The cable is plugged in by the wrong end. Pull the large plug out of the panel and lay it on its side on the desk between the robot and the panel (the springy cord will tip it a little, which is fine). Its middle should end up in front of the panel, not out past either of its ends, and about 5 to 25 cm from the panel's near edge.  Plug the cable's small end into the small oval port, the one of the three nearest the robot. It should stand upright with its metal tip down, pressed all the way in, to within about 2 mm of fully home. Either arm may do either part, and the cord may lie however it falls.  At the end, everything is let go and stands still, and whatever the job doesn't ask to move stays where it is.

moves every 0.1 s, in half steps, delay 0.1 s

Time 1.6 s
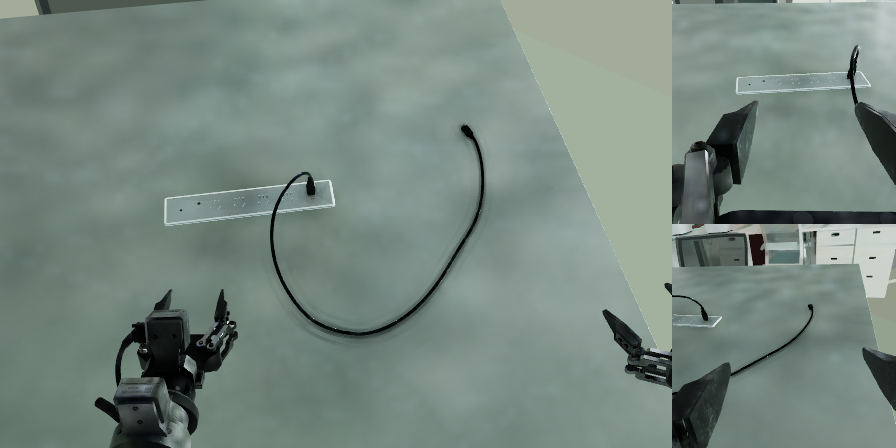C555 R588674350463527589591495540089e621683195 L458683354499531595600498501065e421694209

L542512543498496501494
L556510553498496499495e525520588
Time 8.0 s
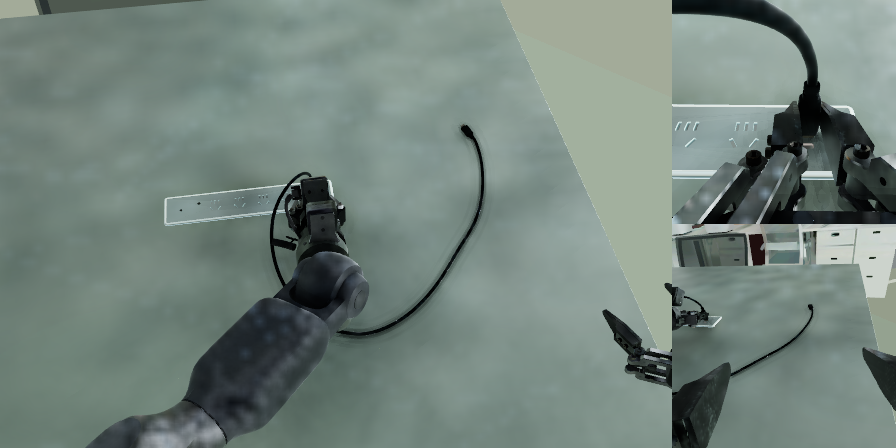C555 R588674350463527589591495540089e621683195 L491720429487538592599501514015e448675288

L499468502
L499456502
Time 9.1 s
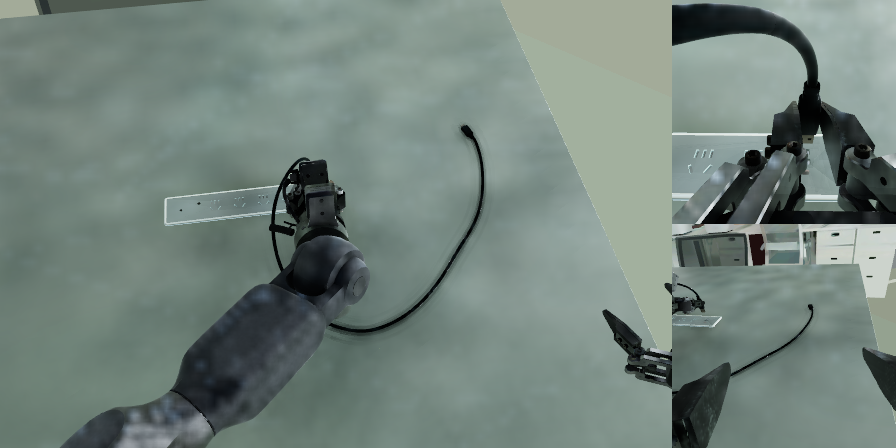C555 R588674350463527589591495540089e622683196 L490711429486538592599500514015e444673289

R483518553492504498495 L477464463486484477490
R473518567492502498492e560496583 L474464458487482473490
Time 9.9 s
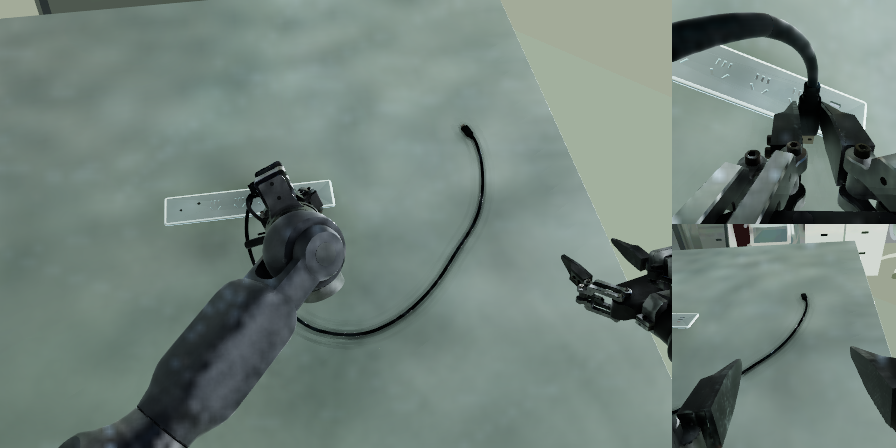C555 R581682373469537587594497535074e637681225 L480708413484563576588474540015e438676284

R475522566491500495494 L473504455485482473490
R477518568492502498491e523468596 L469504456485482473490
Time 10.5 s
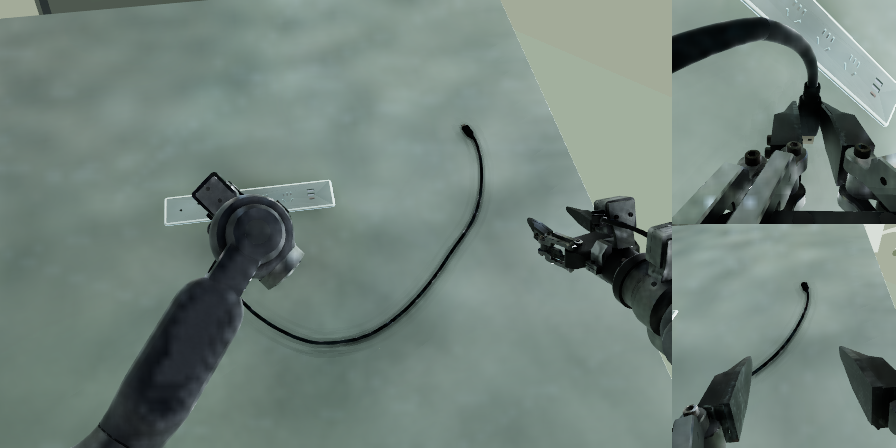C555 R573690394472547584595498532059e642674255 L471710398493581559565460564015e433678279

R479520569493502496494e493472585 L471502455482482474490
R481520569493504496491 L469506454482482474490
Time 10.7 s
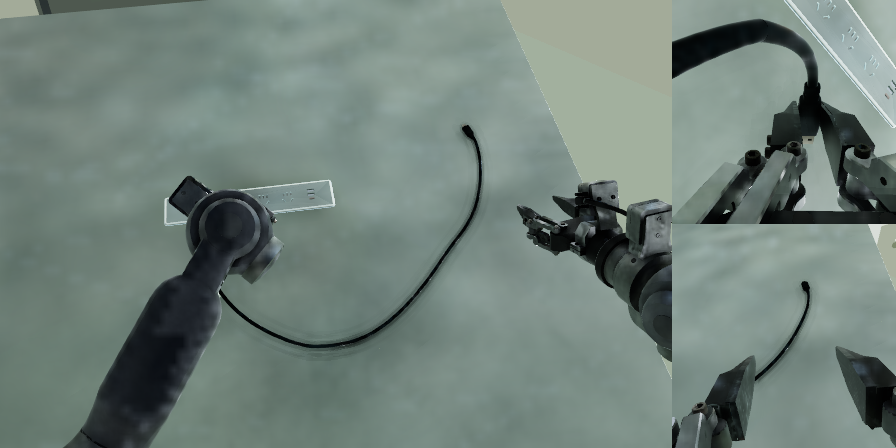C555 R571692400473550582595498532054e641672263 L468710393497585553557458571015e431678277

R480520571493504496494 L469506456485480473490e460488480
R472520569492502498492e477472581 L469506456485480473490e450482480
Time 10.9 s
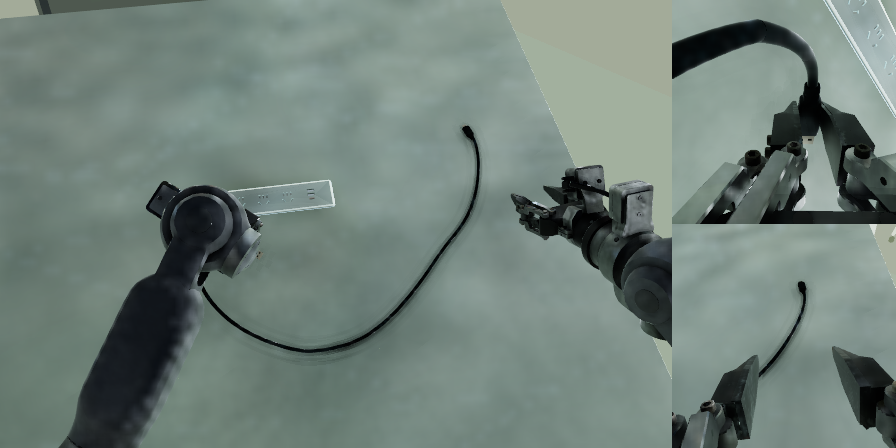C555 R570694406475552582595497530051e639670269 L467711389501587549550457575015e429678276

R479520569490504497494e476466578 L464504457484482477490
R481518569490504497492 L471502457482482474490
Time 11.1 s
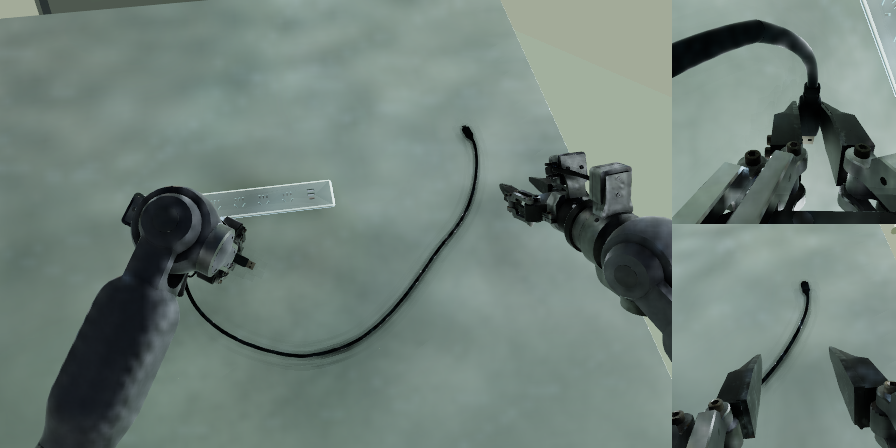C555 R567697414477555580596498529046e636668278 L463711384508590542538458582015e423676273

R476518570492504498494 L469506454483482472490e443472474
R476520570492504498491 L462506456484482477490
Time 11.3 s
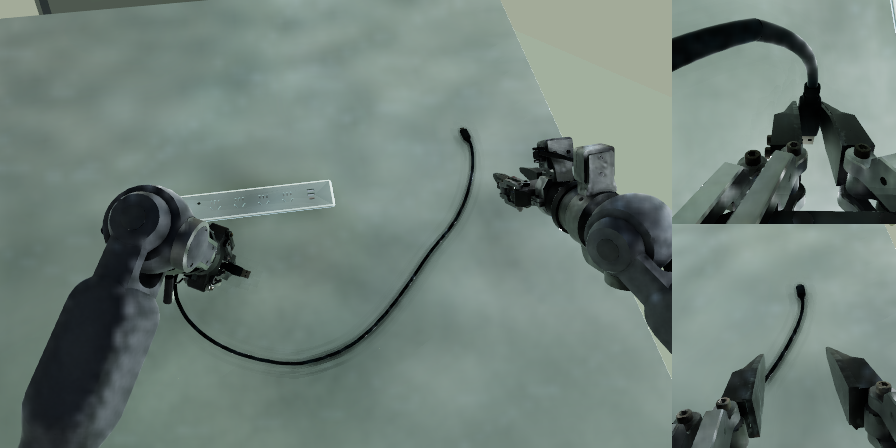C555 R565699420478558579596498528041e632666285 L460712379516592537528460587015e419674271

R478520563492504498494e463468565 L467508462484484481490
R488510542e479468544 L482508474489490487490e466480480
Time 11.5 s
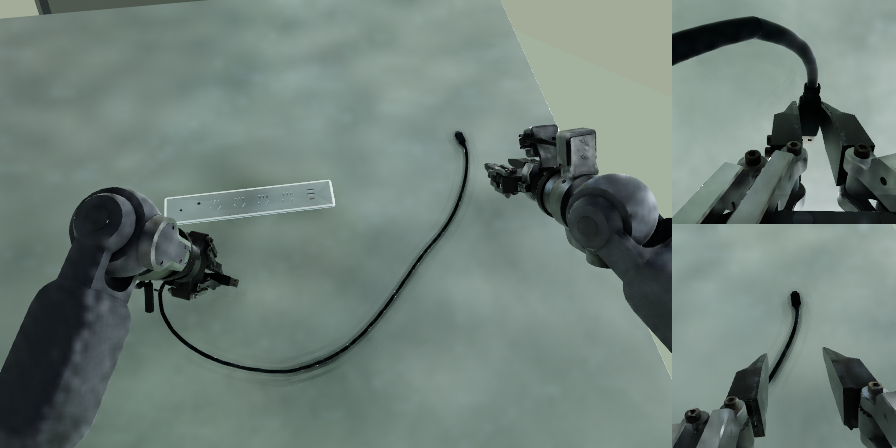C555 R563701425479560577596499527038e629664290 L458712376519592534522462590015e415673269

R497502520 L479516478493492490490
R501500504 L484520477494494492490
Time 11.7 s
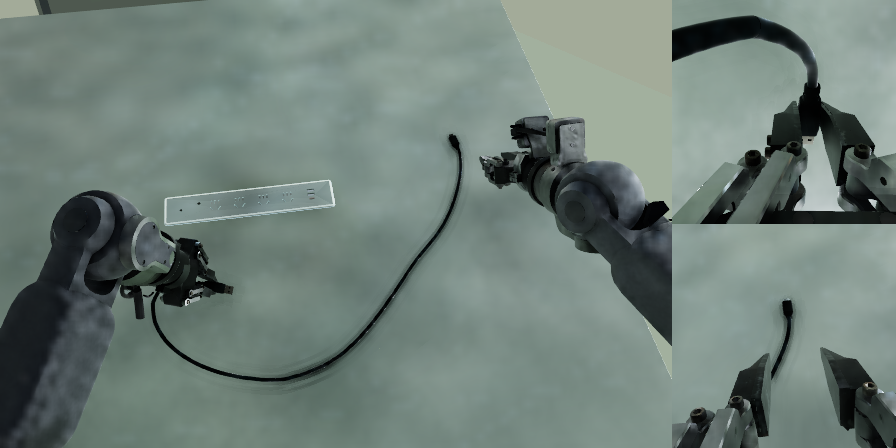C555 R562702429480561577596498526036e628661294 L456713373522592531517465592015e412671267

Re510472509 L486520482495496495490
Re514464510 L493518488e478486483
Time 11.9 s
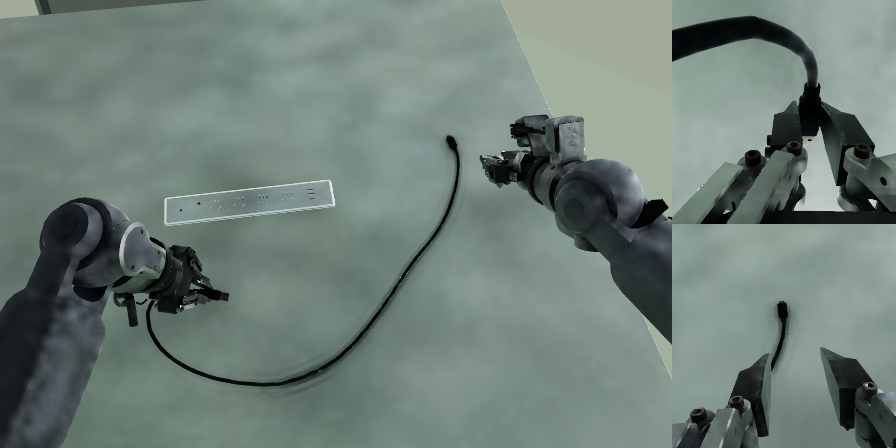C555 R561702429479561577596500526036e628659294 L454715371524592529514467593015e410671264

R508498502 L496518493e475484485
R504498501 L492520492
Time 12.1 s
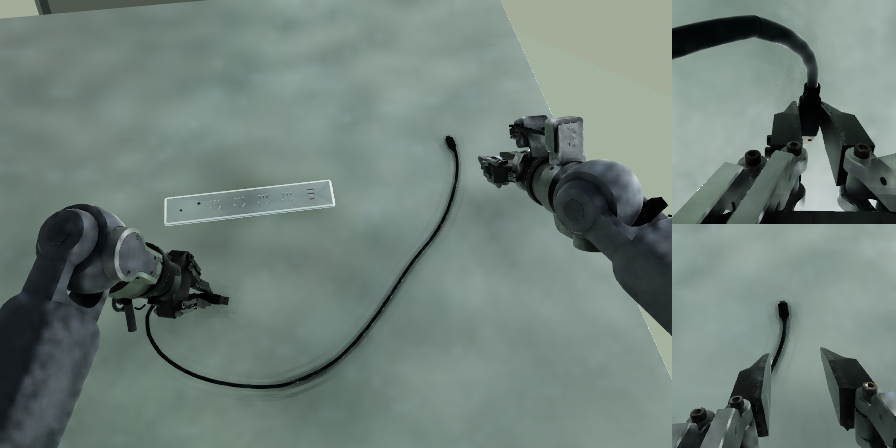C555 R562702429480561577596498526036e629657295 L453717370525592530514466593015e408670263

Re510468509 L498516493
Re513460512 L496516491
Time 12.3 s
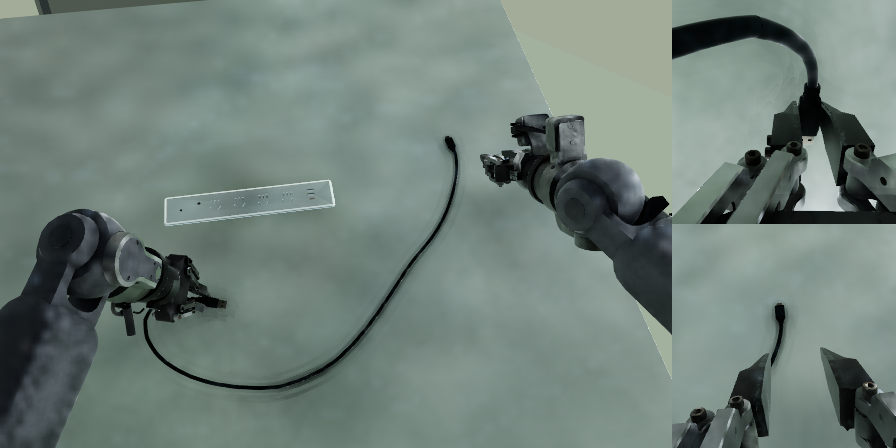C555 R561702429479561577596500526036e630656295 L453718370525592530514466593015e407670262

R508500502 L500516494
L501516496
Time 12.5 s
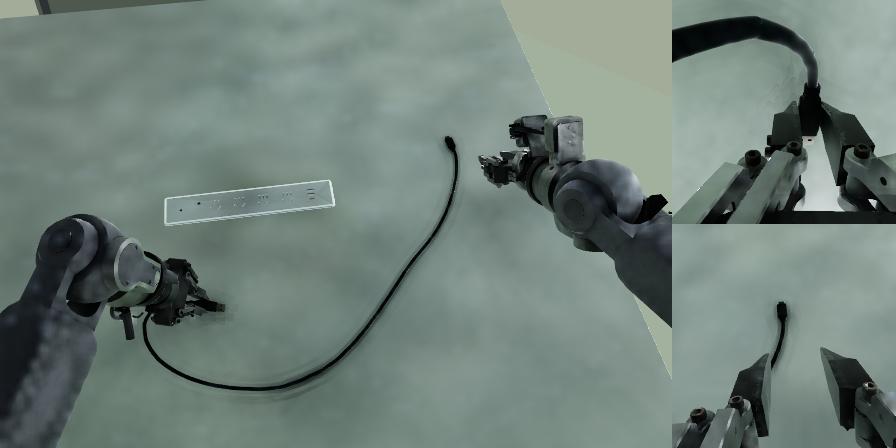C555 R562702429480561577596498526036e630654296 L453719369525592530514466593015e407670261

L501514498e493494496
Re508468508 L501510498500500500516e492494498
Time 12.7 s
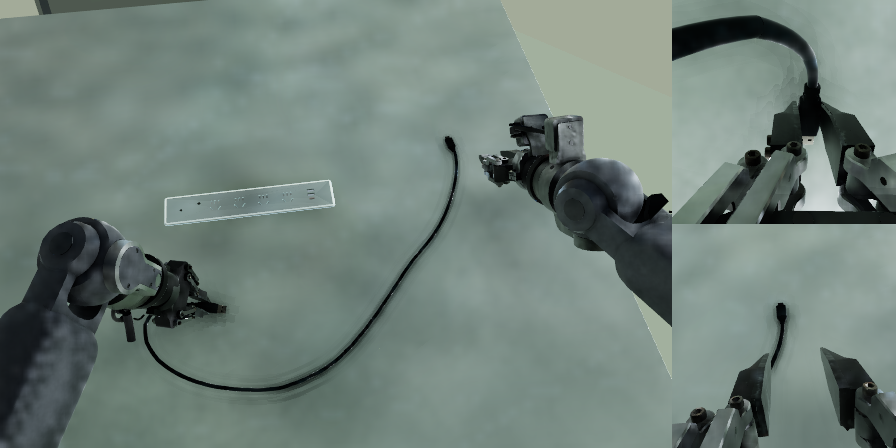C555 R562702429480561577596498526036e631653296 L453721369525592530514466593015e407670261

Re508470508 L498502499500498500516
R506498502 L500500500500500500513
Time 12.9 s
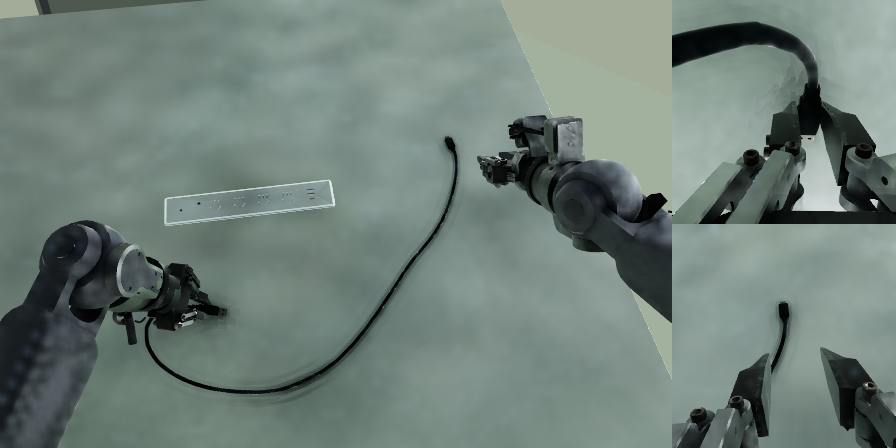C555 R561702429480561577596499526036e631651296 L453722369525592530514466593021e407669261

L500500500500500500505
hold
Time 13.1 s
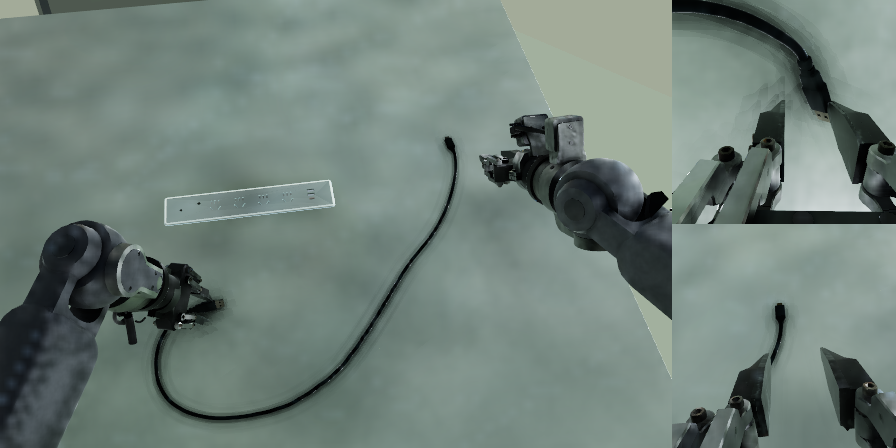C555 R562702429480561577596498526036e631650297 L453722369525592530514466593030e406669261

hold
hold
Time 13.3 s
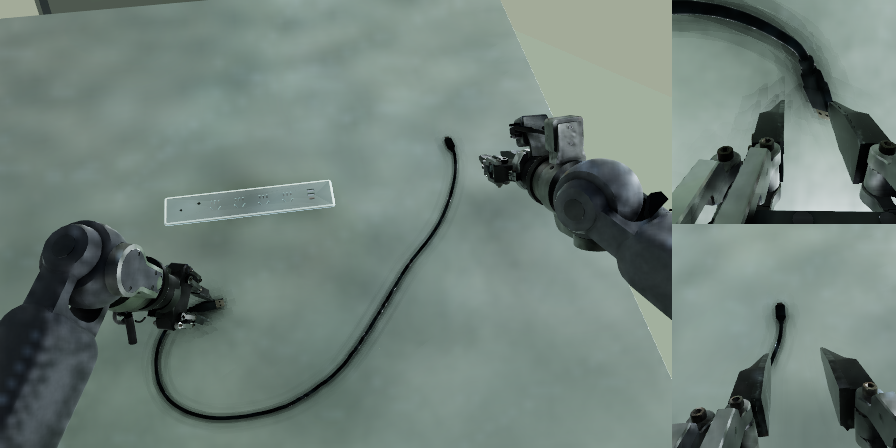C555 R562702429480561577596498526036e631650297 L453722369525592530514466593030e406669261

hold
hold
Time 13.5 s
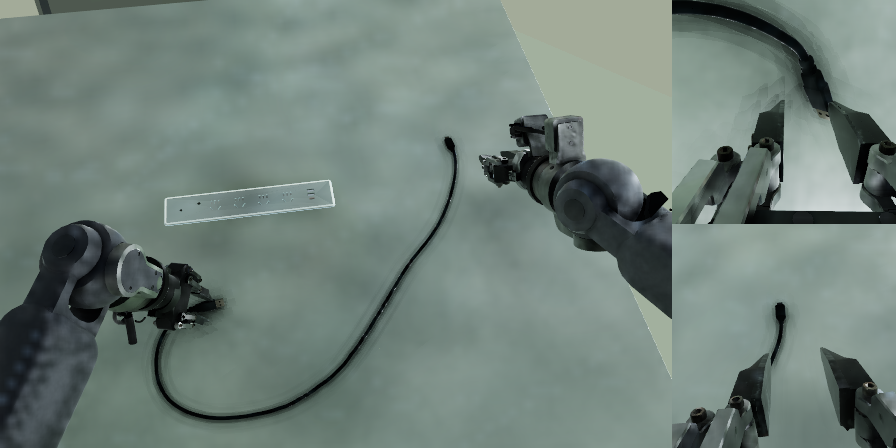C555 R562702429480561577596498526036e631650297 L453722369525592530514466593030e406669261

hold
hold
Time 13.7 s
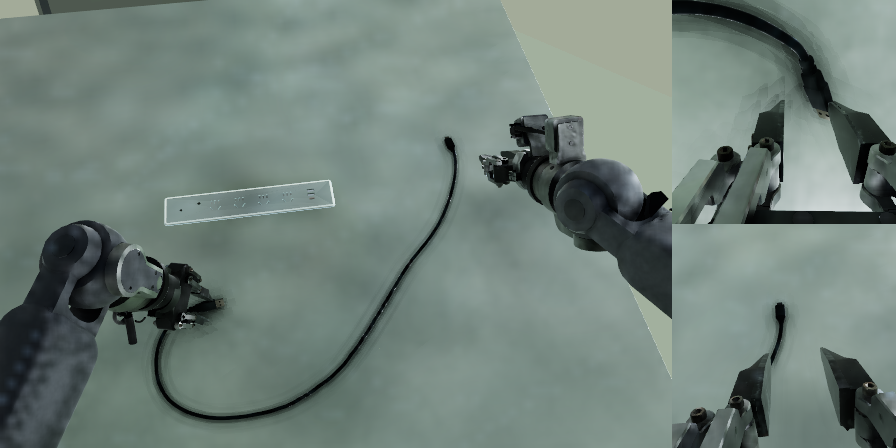C555 R562702429480561577596498526036e631650297 L453722369525592530513466593030e406669261

R492518523496500499500 L500482500
R481534545 L500464500
R477532544496500499500 L499462502
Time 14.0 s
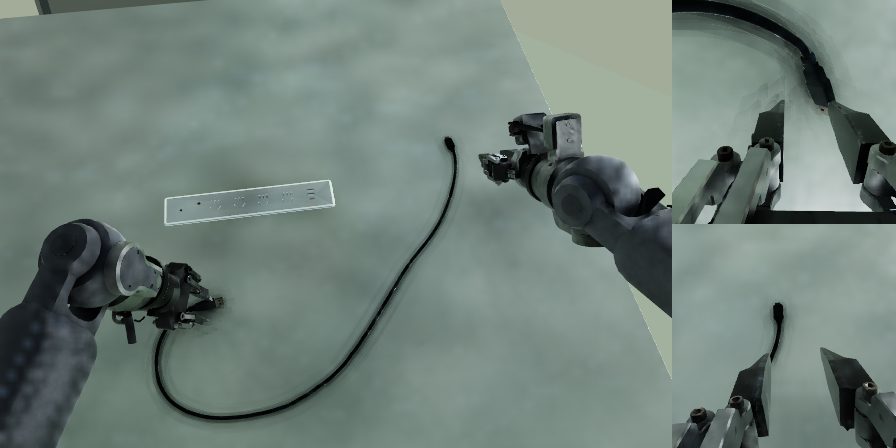C555 R561704432481562576597498526036e629650299 L453720369525592529513467593030e406669261

R477536544494500498500e453490541 L506464510
R477538552e443486547 L512464516
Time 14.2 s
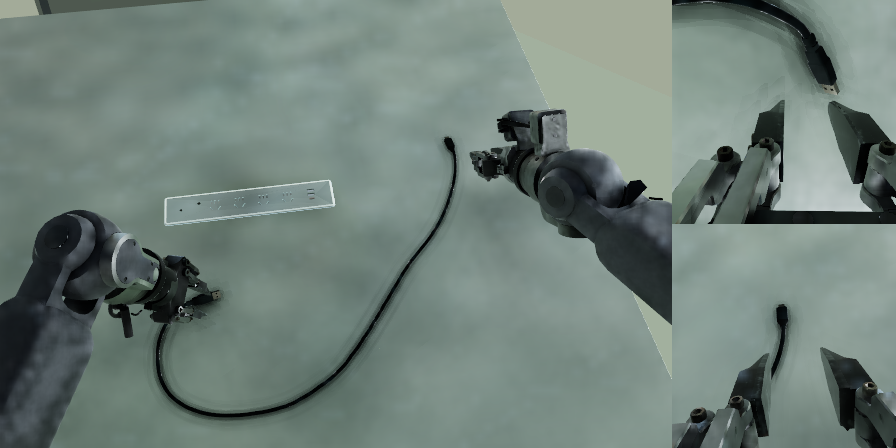C555 R559708437481563575597499526036e623650304 L453716369524592530513467593030e406667263

R481532545497500497500 L514468516
R482532541495502496500 L518474524
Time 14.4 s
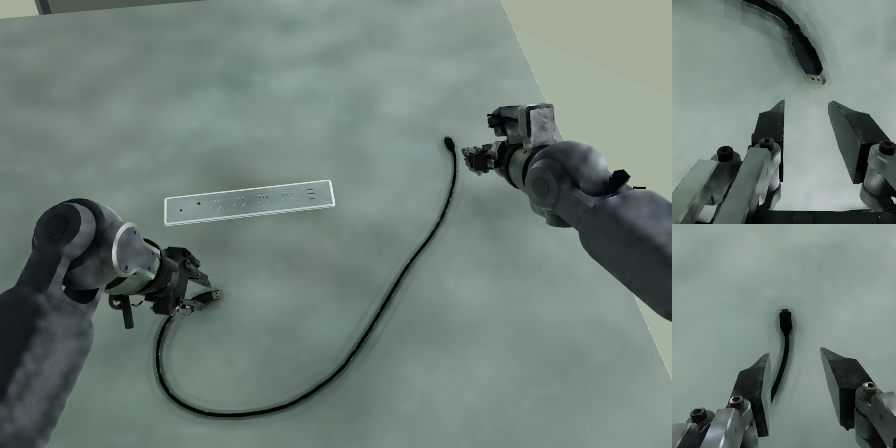C555 R557711441481564574596499526036e619649307 L454712371525592530513466593030e407667264

R482530543 L521478529
R479530538496500499500 L525478530e511480534
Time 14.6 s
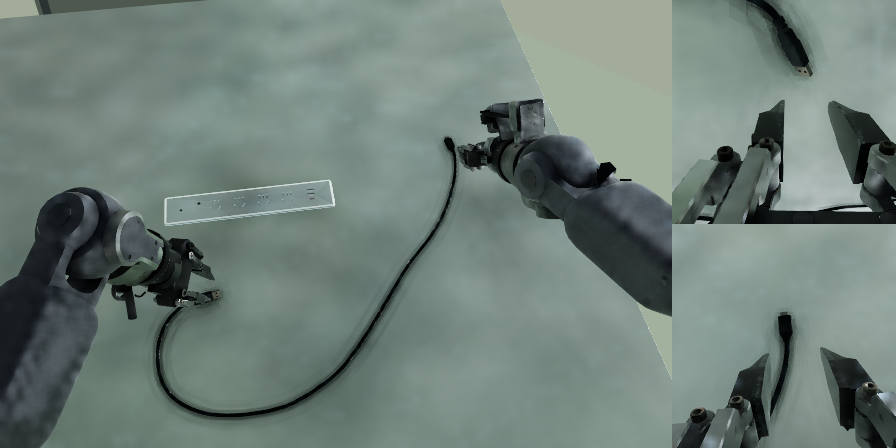C555 R555714445482565574597498526036e614649310 L456710373525592530513466593030e408665267

R489524526e460486524 L514486518e504480522
R496510513e482482514 L514488518
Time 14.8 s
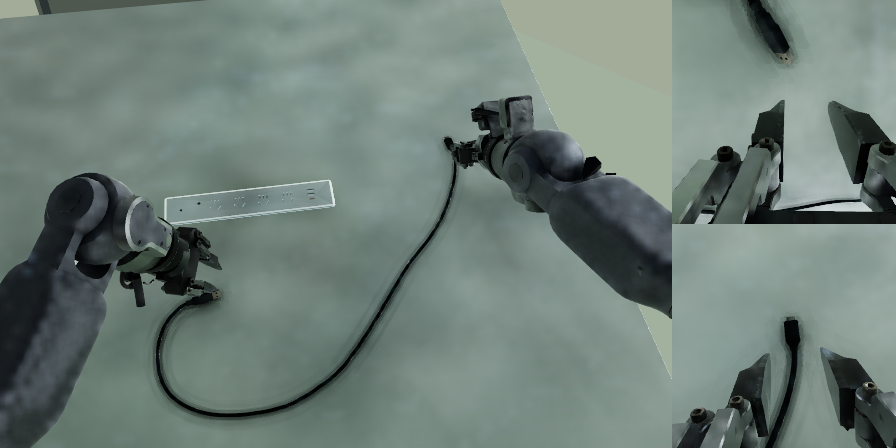C555 R553717449482566573597499525036e609648313 L458708376525592530513466593030e409663270

R499500504 L516488519
L516488517
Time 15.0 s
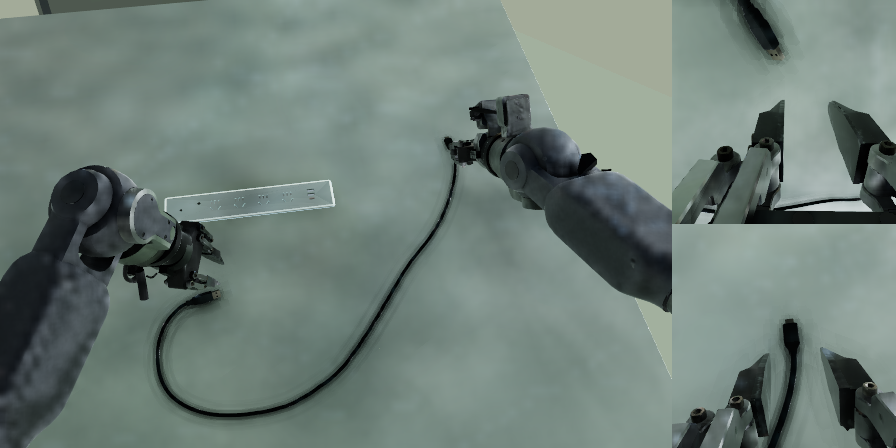C555 R554718449482566573597498525036e608647314 L459707377525592530513466593030e410663272

R496500499 L509492513
R496500499 L509494511
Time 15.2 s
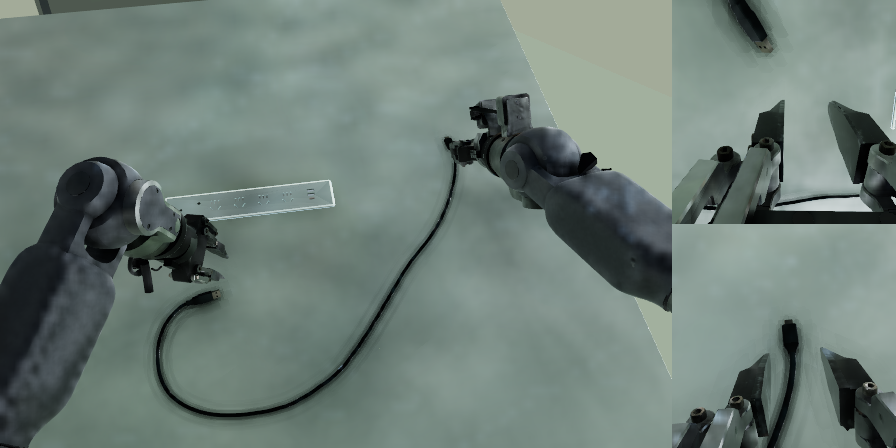C555 R554717449482566573597498525036e608647314 L460706379525592530513466593030e411662274

R494500498e498484506 L507494510
R496500499e500482506 L509492511
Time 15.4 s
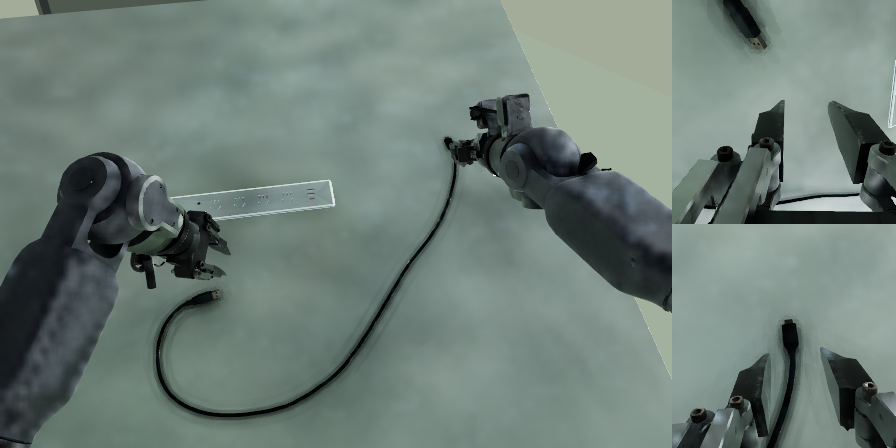C555 R553718449482566572597499525036e607646314 L461705380525592530513466593030e412662275

L509494511e503486513
L507496506e500486508
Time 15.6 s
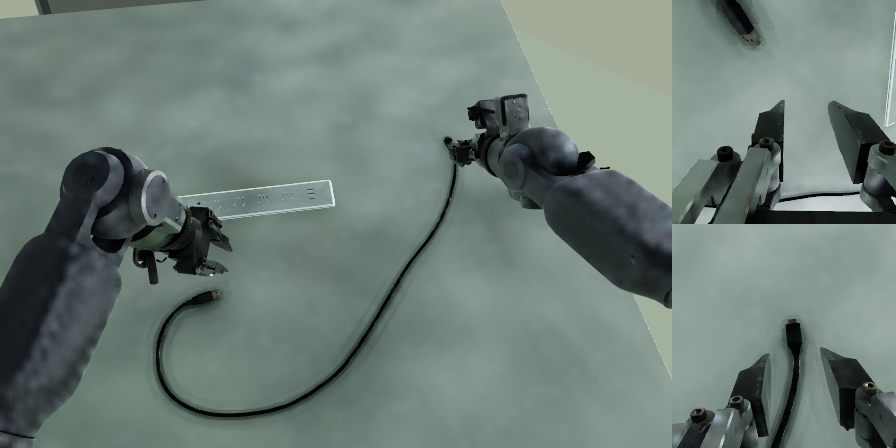C555 R553717449482566573597498526036e607645314 L462704381525592530513466593030e412661276

hold
hold
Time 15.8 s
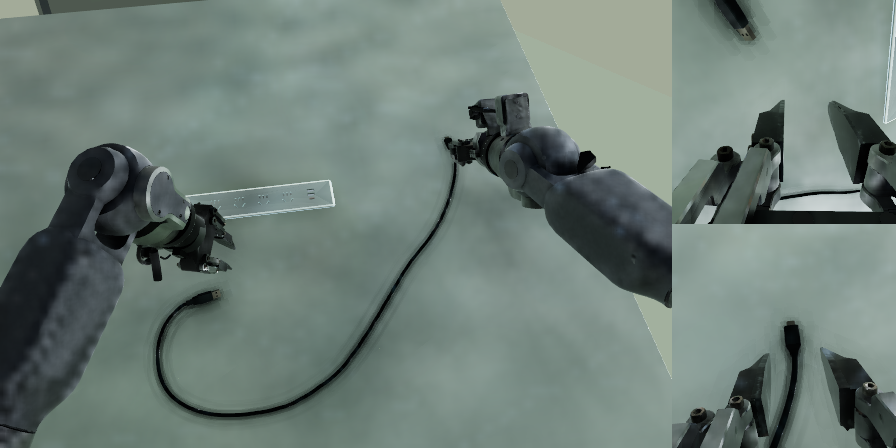C555 R553717449482566573597498526036e608645314 L463704381525592530514466593030e412660277

hold
hold
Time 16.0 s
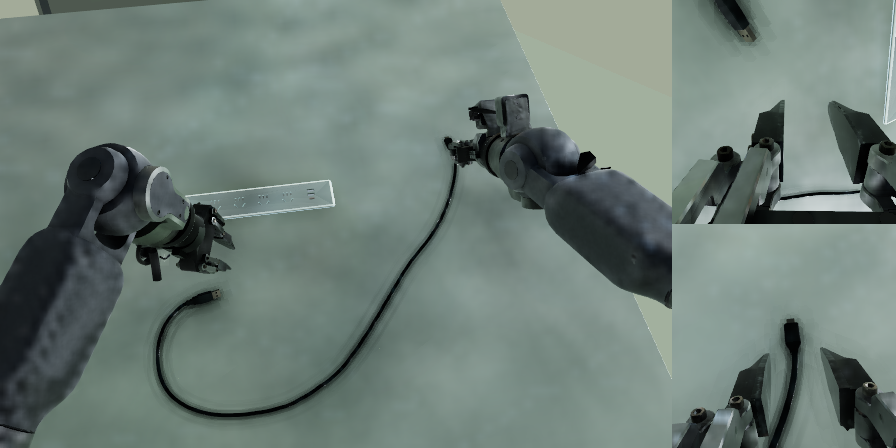C555 R553718449482567573597498526036e608645314 L463704381525592530513466593030e412660277

hold
hold
